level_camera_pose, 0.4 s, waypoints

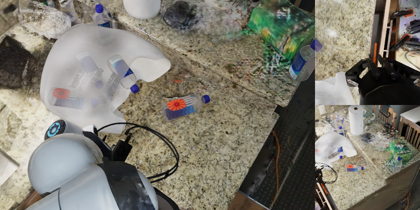R -130 1041 382, 37 93 3, -46 21 -86, 30. Camera 1061, 0 85 53, 100 0 0
R468760346537593503454521414030

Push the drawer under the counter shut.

R461764339537593503454521414000
